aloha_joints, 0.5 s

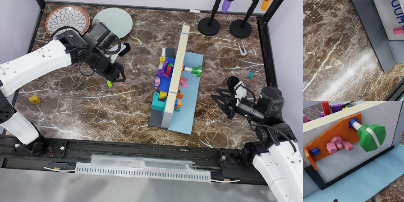R joints 15 29 18 -15 -37 -12, 202 -254 175, 57 74 -36, 77 -63 -9, 28. L joints -44 96 83 -56 17 -15, 245 100 175, 5 -46 -89, -55 -75 36, 31. Camera -156 -26 926, 39 1 -92, 6 -100 2
[-0.761, 1.675, 1.453, -0.969, 0.293, -0.263, 0.34, 0.263, 0.503, 0.314, -0.268, -0.643, -0.211, 0.30]

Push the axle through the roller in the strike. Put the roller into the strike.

[-0.691, 1.717, 1.440, -1.041, 0.188, -0.576, 0.33, 0.119, 0.574, 0.345, -0.288, -0.451, -0.073, 0.29]
